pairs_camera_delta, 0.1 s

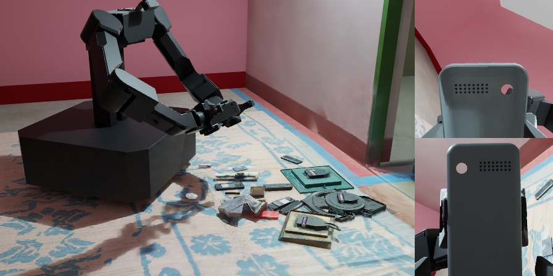R 34 -85 1742, 62 -19 76, 39 92 -9, 73. L 77 -101 1752, -13 -3 -99, -40 -91 7, 51. Camera 883, 0 -94 -34

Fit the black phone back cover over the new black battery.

R: position x=-1 y=+2 z=+2 rotation rx=+0.2 ry=-0.2 rz=+0.2 grip=+1 | L: position x=+0 y=+0 z=+0 grip=-11
